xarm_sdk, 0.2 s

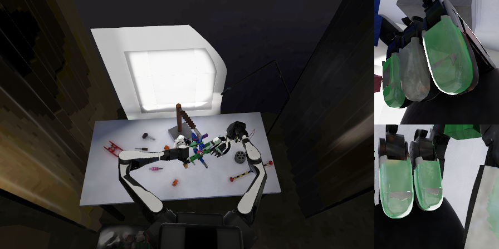R 436 -64 104, 11 99 -10, 12 9 99, 27, tips 45 103 74, 49 50 78, 24 79 11, 36 79 -5, 51 78 -21. L 454 17 136, 47 -77 -43, 56 64 -53, 20, tips 22 -97 66, 22 -49 70, 16 -78 7, 32 -76 -5, 50 -74 -17. Camera -192 45 1306, 56 2 -83, 3 -100 0
right.set_servo_cartesian([436.0, -64.0, 104.2, 95.9, -6.5, 173.1])
right.set_gripper_position(240)
right.move_thumb(44.6, 102.9, 73.6)
right.move_index(49.3, 49.7, 78.4)
right.move_middle(24.3, 78.9, 10.7)
right.move_ring(36.1, 79.1, -5.5)
right.move_little(50.8, 77.7, -20.7)
left.set_servo_cartesian([454.2, 17.4, 136.5, -128.8, 47.3, -179.0])
left.set_gripper_position(174)
left.move_thumb(22.4, -97.2, 65.8)
left.move_index(21.8, -49.2, 69.8)
left.move_middle(15.9, -77.6, 7.0)
left.move_ring(32.4, -76.4, -5.2)
left.move_little(49.5, -74.3, -17.5)

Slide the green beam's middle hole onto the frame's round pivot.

right.set_servo_cartesian([443.5, -56.9, 103.0, 95.6, -6.5, 172.5])
right.set_gripper_position(59)
right.move_thumb(44.6, 103.1, 73.6)
right.move_index(49.3, 49.6, 78.5)
left.set_servo_cartesian([454.5, 17.4, 136.5, -128.7, 47.4, -179.0])
left.set_gripper_position(36)
left.move_thumb(22.2, -97.2, 65.9)
left.move_index(21.8, -49.4, 69.7)
